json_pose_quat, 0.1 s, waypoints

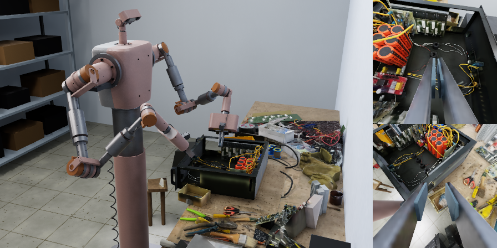R 453 -294 211, 44 47 -77, 73 -68 0, 27. L 514 -7 145, 6 -70 -71, -100 -9 0, 3. Camera 941 -1678 879, -32 88 -34, 94 34 0
{"right": {"position": [0.453, -0.294, 0.211], "rotation": [0.135, -0.861, -0.376, -0.314], "gripper": 0.027}, "left": {"position": [0.514, -0.007, 0.145], "rotation": [0.256, 0.684, -0.624, 0.279], "gripper": 0.003}}

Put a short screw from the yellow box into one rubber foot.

{"right": {"rotation": [0.137, -0.864, -0.374, -0.310], "gripper": 0.026}, "left": {"position": [0.518, -0.088, 0.058], "rotation": [0.253, 0.683, -0.627, 0.277], "gripper": 0.002}}
